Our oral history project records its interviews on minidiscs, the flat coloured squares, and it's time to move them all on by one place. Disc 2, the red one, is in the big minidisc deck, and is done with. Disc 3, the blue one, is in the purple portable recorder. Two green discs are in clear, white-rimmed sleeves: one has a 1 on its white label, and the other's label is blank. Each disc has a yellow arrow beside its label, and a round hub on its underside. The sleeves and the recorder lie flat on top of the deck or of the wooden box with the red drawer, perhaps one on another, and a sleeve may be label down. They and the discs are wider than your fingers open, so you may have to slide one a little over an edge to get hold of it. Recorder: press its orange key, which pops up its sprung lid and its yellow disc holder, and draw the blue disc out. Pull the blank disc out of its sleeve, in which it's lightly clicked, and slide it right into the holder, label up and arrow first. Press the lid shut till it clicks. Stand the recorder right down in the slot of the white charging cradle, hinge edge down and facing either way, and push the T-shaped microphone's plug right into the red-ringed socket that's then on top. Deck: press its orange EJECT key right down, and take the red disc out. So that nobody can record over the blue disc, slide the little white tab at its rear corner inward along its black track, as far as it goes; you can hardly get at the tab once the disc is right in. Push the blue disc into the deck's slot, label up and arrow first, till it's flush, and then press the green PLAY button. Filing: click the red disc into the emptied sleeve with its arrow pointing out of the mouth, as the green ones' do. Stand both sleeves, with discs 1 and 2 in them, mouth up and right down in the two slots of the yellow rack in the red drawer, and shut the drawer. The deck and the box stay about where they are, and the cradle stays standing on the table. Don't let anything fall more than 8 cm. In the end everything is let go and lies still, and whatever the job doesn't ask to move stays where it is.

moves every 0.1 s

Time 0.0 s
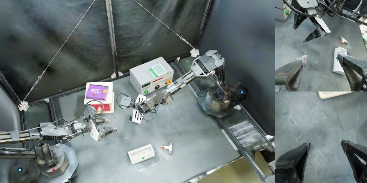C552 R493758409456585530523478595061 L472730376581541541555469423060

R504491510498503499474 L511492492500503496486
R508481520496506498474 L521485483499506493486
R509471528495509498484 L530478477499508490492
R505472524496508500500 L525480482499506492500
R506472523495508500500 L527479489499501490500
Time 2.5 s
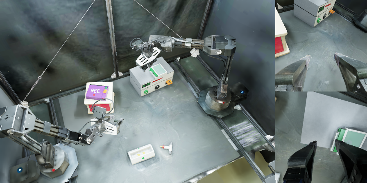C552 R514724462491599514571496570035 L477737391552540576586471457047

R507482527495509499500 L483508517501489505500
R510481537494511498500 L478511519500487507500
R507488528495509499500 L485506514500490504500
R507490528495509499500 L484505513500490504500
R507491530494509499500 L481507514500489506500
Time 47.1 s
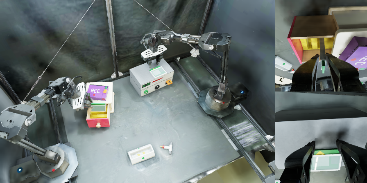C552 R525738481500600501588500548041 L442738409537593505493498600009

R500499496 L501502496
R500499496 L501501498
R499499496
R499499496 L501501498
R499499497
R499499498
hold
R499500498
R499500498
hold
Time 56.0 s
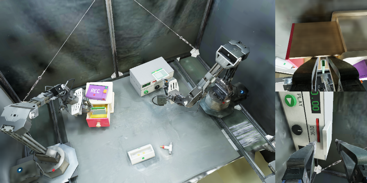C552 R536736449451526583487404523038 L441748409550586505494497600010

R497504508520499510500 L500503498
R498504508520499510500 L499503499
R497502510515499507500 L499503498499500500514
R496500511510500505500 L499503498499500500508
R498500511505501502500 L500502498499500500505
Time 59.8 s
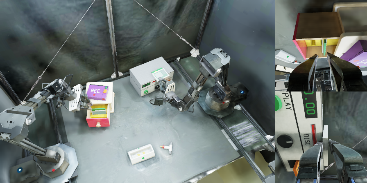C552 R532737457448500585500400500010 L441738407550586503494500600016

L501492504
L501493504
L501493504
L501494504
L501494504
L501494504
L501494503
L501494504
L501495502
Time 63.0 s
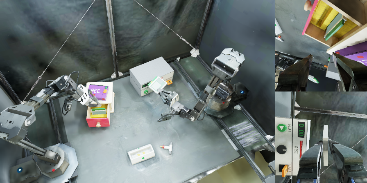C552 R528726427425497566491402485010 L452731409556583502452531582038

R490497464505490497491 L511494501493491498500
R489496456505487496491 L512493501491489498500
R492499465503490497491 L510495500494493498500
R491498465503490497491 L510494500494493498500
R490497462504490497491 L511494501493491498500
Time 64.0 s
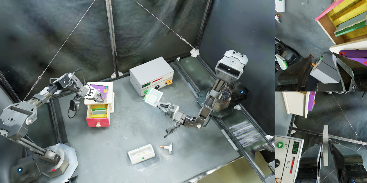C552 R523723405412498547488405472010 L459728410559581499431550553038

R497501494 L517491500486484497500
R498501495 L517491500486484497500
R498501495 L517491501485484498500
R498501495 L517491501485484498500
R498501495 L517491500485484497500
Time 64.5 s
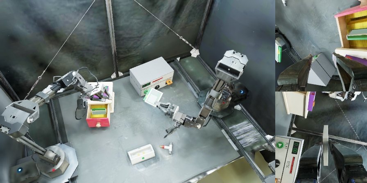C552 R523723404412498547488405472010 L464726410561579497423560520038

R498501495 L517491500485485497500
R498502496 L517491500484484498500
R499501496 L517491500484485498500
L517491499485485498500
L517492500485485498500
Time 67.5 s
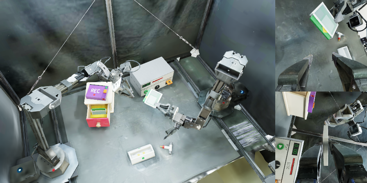C552 R522723403411498546488405472010 L496719412573565481512461409038

L516492502484488501500
L516492503484488501500
L516492503484488500500
L515492503484488500500
L514492503485489501500
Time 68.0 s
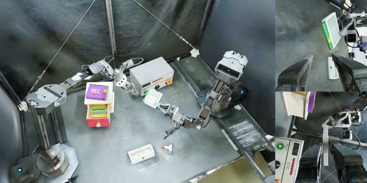C552 R522723403411498546488405472010 L500719414575563479532438428038

L513492503487490501500
L511491502490492500500
L511492502491493499500
L511492503490492499500
L511491503490492500500
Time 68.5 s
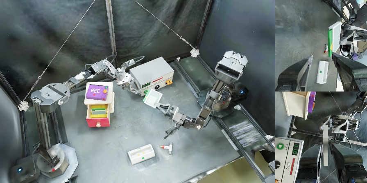C552 R522723403411498546488405472010 L503720416576561478542428445038

L508491501495496499500
L507490499
L505490498
L505489498
L505490498
L505490498
L505490498
L505490498
L504490498
L504490498
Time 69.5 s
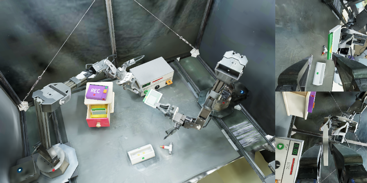C552 R522723403411498546488405472010 L505719416577561478545425451038

L504492498
L503492499
L503492499
L503493499
L503493498
L502493499
L502493499
L502493499
L502493499
L502493499
L502494499
L502494499
L502493498
L502494499
L501494499
L501494499
L501494499
L501494499
L501494499
L501494499
L503496498497502492500
L505497498494504486500
L504502498490505482500
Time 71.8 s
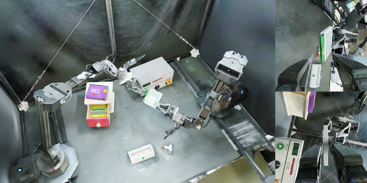C552 R522723403411498546488405472010 L508717415582550473533419451038

L500507500488505482500
L499507501488504482500
L500506499488505481500
L501506499488505481500
L501506499488505481500
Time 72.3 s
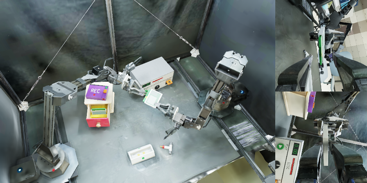C552 R522723403411498546488405472010 L509718414589524460508408462038

L503505498491503486500
L505502498494501491500
L507501497497500495500
L508501495
L509501493
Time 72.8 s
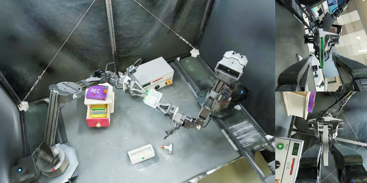C552 R522723403411498546488405472010 L512720413590508457495404471038

L509501493
L507500495
L506500496
L507501496
L506500496
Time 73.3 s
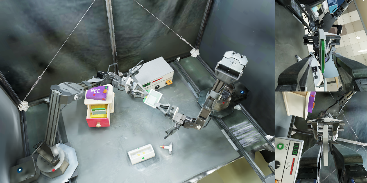C552 R522723403411498546488405472010 L515720411590508457495404471038

L504499497
L502499498
hold
hold
hold
hold
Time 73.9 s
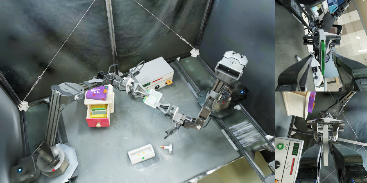C552 R522723403411498546488405472010 L516720411590508457495404471038

hold
L501499499500500500462
L501499499500500500462
L501499499500501500476
L500499500500501500491
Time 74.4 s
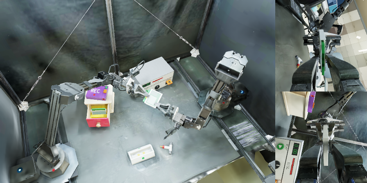C552 R522723403411497546488405472010 L516721411590508457494405471010

L500499500500500500491
L500499499500500500491
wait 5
L500499499500500500518
L500499499500500500518
L500499500500500500514
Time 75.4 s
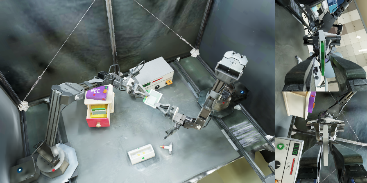C552 R522723403411498546488405472010 L516721411590508457494405470025

hold
hold
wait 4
L502498504500503501500
L504497508500507502500
L505499510500508503500
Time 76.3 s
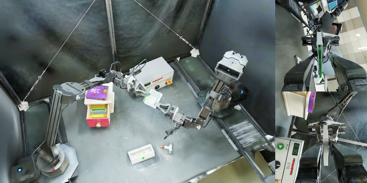C552 R522723403411498546488405472010 L517719412588509454494405471026

L504501510501507503500
L503502509501506502500
L503501509501506502500
L503502509500505502500
L503501510501505502500
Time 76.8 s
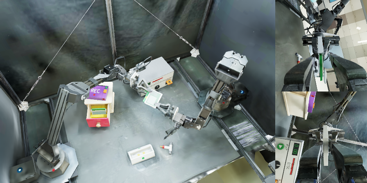C552 R522723403411498546488405472010 L519718415582512445494405470026

L502501508501504501500
L500502505
L499502503
L499502503
L499502503
L499502503
L500501502
L500502502
L500501502
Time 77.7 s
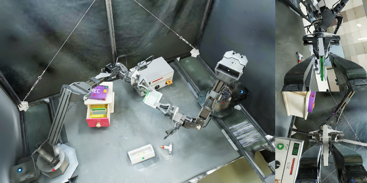C552 R522723403411498546488405472010 L520718416581513442493405470026

L500501502
L499501502
L499501502
L500502502
L500502502
L500502502
L500501502
L500501502499500500474
L499500502499500500474
L499500501500500500487
L499499501500499500492
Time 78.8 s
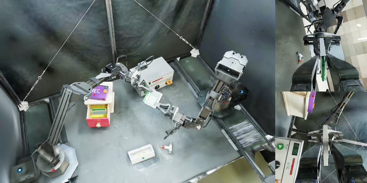C552 R522723403411497546488405472010 L520719416580513442494405470010

L499499501500499500492
L499500501500499500492
hold
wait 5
L499498500
hold
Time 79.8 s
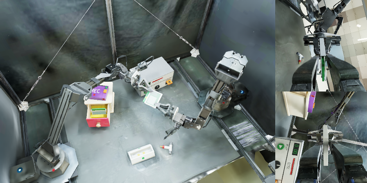C552 R522723403411498546488405472010 L520719417581512442494405471010

hold
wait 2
R500500500500500500522
R499500501500500500522 L499498501
R500500500500500500517
L500498500
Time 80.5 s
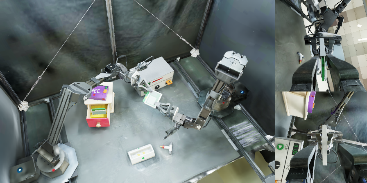C552 R522723403411497546488405472030 L519719417581513443494405470009

L500498500
L501498500
L501498499
L501498499
L501498499
R511501495 L501498499
R521501489 L501498499
R529502484 L500498500
R531502483 L501498499
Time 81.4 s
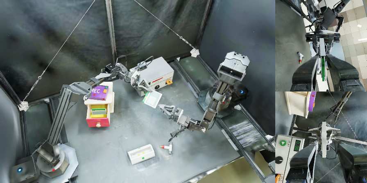C552 R529723399411498546488405472030 L519719417581513443494405470009

R521501490 L496498501500492500492
R510501497 L490498504500484501492
R503501502 L487498507500478501492
R501500502 L484500509500476501492
R501500502 L484502508500476502492
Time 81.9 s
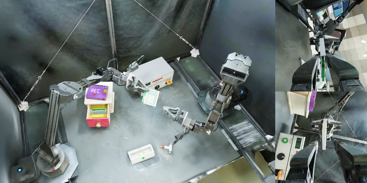C552 R533724397411498546488405472030 L516718418591514462502405469009

R501500502 L485503506500476502492
R501501502 L485503506500476502492
R501501502 L484505507499476502492
R496500504507498495500 L484506507499476502492
R492499507512496491500 L484507506499476502492
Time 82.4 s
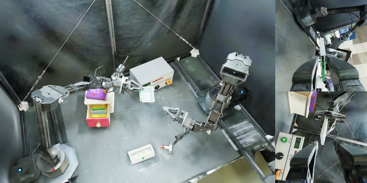C552 R532724397411498545486406469030 L509717420599516498515406471009

R489497509515495488500 L485507505498477503492
R488497511516495487500 L487507503498478503492
R487497510516495487500 L489509501498478503492
R487498510516495487500 L488509501498478502492
R488498509516494487500 L488509501498478502492
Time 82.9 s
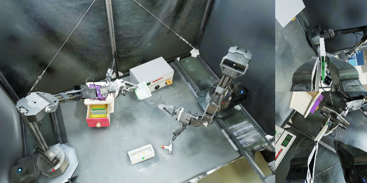C552 R527723401408506539471424442030 L501716424591518537527406478009

R488498509516494487500 L487511502498478503492
R488498509516494487500 L487511501497478503492
R488498510516495487500 L488511501497478502492
R488498509516495487500 L488512501497478502492
R488499509516494487500 L488513502496478502492
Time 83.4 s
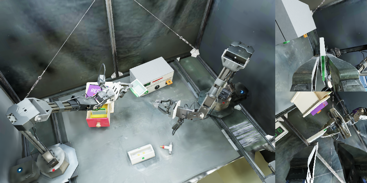C552 R521721404407515534464448423030 L494716426572519567535407488009

R488499509516494487500 L487513501496477502492
R488498509516494487500 L487512502496477501492
R488498508516495487500 L487511502497477501492
R487498507516495487500 L486512503498477502492
R486497507515495487500 L487510503499477502492
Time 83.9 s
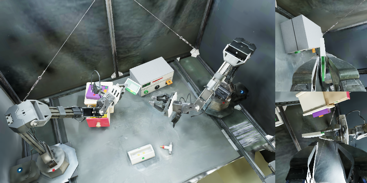C552 R516721408408526531463479409030 L486717427544521587538407504009

R486496508515495487500 L489509504499477503492
R486495508515495487500 L490509504500478503492
R486495507515495488500 L491508505500478504492
R487496507515495488500 L491508504501478504492
R487496507515495488500 L492507504501478504492
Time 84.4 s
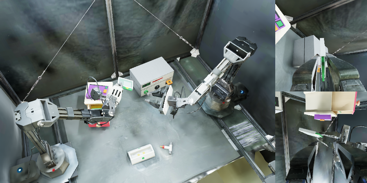C552 R511721412412535532470511405030 L478717429510522597534408518009

R486496508515495487500 L491507503501478505492
R486495508515495487500 L492507503501478505492
R486495508515495487500 L498507502501486505492
R486495507515495488500 L504506501501495504492
R486497507515495488500 L508506501501501504492
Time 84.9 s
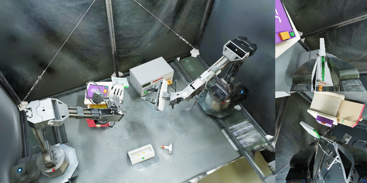C552 R506719415417544536483540410030 L473717430485523596530408526009

R485499507516495487500 L509505501501502504492
R485498508516495486500 L510505501501502504492
R485499508516495486500 L510505501502502504492
R490499505510497492500 L510505501502502504492
R491499504509497493500 L510505501502503504492
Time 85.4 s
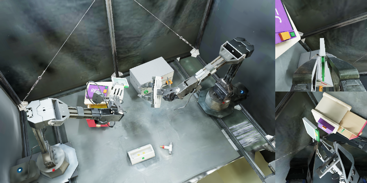C552 R501718418423549540497561421030 L473717431485523596530409527009

R490499504510496492500 L510505501502503503492
R489498505511496492500 L510505501501503504492
R490498505510497492500 L510505501501503504492
R490499504510497492500 L510505501502503503492
R490498504510497492500 L509504501502502503492
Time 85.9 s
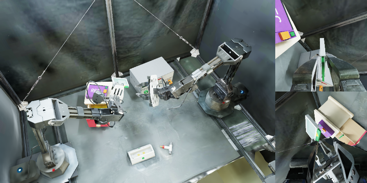C552 R498718420426551544508571430030 L473717431485523596531409527009

R491499504508497494500 L509504501502502503492
R494499503505498497500 L509504501502503503492
R496499501 L509505501502503503492
R497499500 L509505501502502503492
R497499500 L509505500502502504492
R496498500 L509505501502502504492
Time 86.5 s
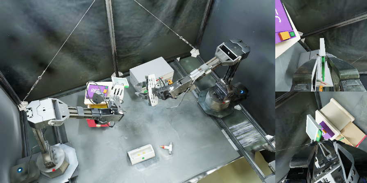C552 R497718421428552546513575435030 L473717431485523596531408526009

R497499500 L509505501501502504492
R497499500 L510505500501503503492
R496498500 L510505500501503504492
R497499500 L510504501502503503492
R497499500 L509504501502502503492
R497499500 L509504501502503503492
R497499500 L509504501502503503492
R497499500 L509505501502502503492
R497499500 L509505501502502503492
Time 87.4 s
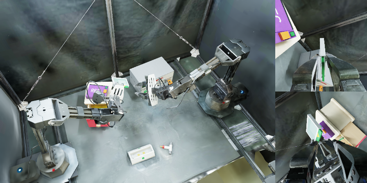C552 R497718421428552546513575436030 L473717431485523596531409527009

R498500500 L509504500502503503492
L509505500502503503492
L510505501502503503492
L510505501501503504492
L510504501501503504492
L509505500502502503492
L509505501502502503492
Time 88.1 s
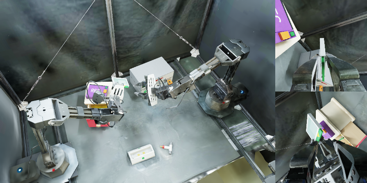C552 R496718421428552546513576436030 L473717431485523596531409526009

L509504500502502503492
L509505500502503503492
L509505501502503503492
L510504501502503503492
L510504501501503504492
L509505500501503504492
L509505500501502504492
L509505500502502503492
L509505501502503503492
L510504501502503503492
L509505501502503504492
L509504500502503503492
L509504500502502503492
L509505501502502503492
L509504501502502503492
L509505500501503503492
L509505500502503503492
L509505501502503504492
L509505500502502503492
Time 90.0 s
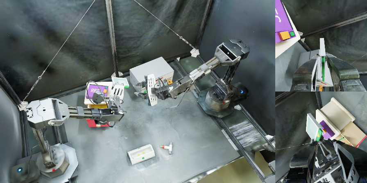C552 R496718421428552546513576436030 L473717431485523596530408526009

L509506500501502504492
L509505501501502504492
L509505501502502503492
L509504501502503504492
L510505501502503503492
L510504501502503503492
L510504501502503503492
L509505500502503504492
L509506500501503504492
L509505501502503504492
L509505501502502503492
L509505500502503504492
L509505500502503504492
L509505500502502503492
L508505501502502503492
L508505501501502504492
L509505500501503503492
L509505500502503503492
L510505501502503503492
L509505501502503504492
L509505500502502504492
L509505500502502503492
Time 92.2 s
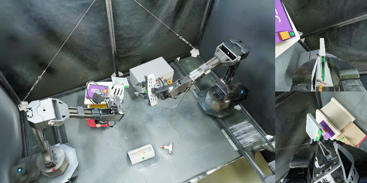C552 R496718421428552546513576436030 L473717431485523596530408526009

R496501501505504504500 L508505501501502504492
R493503502510507508500 L509506501501503504492
R490503502513509510500 L509505500501503503492
R489502500515508511500 L510505500502503503492
R490501501515508511500 L509505501502503504492
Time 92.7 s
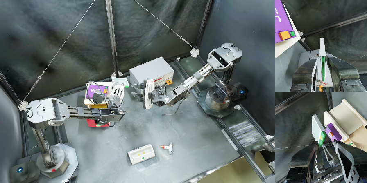C552 R493720423429535561497585448030 L473717431485523596531409527009

R490501501515509512500 L509504501502502503492
R490501500515509512500 L509504500502503503492
R491500501515509512500 L508505501502502504492
R491500501514508511500 L509504500502503503492
R491499503512507510500 L509505500502503504492
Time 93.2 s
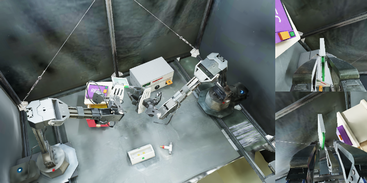C552 R488722425435509575477592469030 L473717431485523596531409526009

R493498502509505508500 L509505501501502503492
R495497504504503505500 L509505501501502503492
R496496506501502503500 L509505500502503503492
R497496507 L509504501502503504492
R496496508 L510504501502503504492
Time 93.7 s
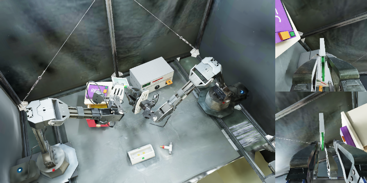C552 R486722426437502578472593476030 L473717431485523596530408526009

R496496507 L509505501502502503492
R496496507 L509505500502503503492
R498496504 L508505501502502504492
R500497502 L509505501502503504492
R500496501 L509505501501503504492
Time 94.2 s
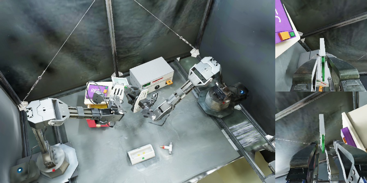C552 R485722427437501578472593476030 L473717431485523596530408526009

R500497501 L509505501501503503492
R500496501 L509505500501503504492
R500496501 L508504501502502503492
R500496501 L508504501502502503492
R500497501 L508504500502502504492
R501498500 L508505501502502504492
R501498500 L508505501502502503492
